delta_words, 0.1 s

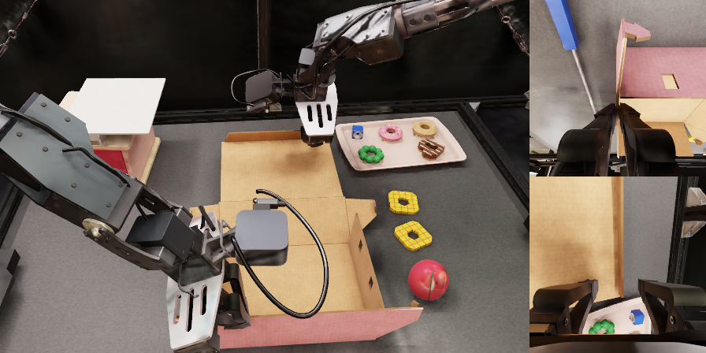R 86 470 615, 0 94 34, -4 -34 94, 46. L -25 458 250, 51 86 2, -6 1 100, 2. Camera 530, 0 69 73, 100 0 0

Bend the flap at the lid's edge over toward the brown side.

R left 2 up 10 near 2 tipnear 3 ccw 1 open 17 L right 0 close 2
